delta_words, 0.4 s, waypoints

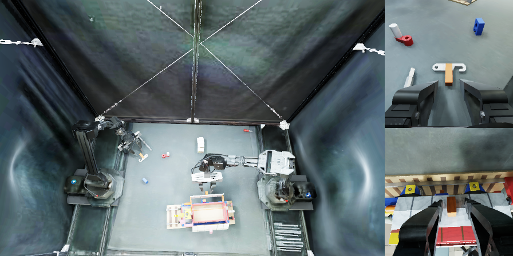R 103 1146 206, 4 86 -50, 100 -1 6, 29. L -289 1222 447, 56 57 -60, -73 0 -68, 32. Camera 1235, 2 89 45, 100 -2 0

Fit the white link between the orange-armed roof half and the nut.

R right 1 down 4 near 6 ccw 1 close 1 L right 5 down 5 near 5 cw 1 open 1
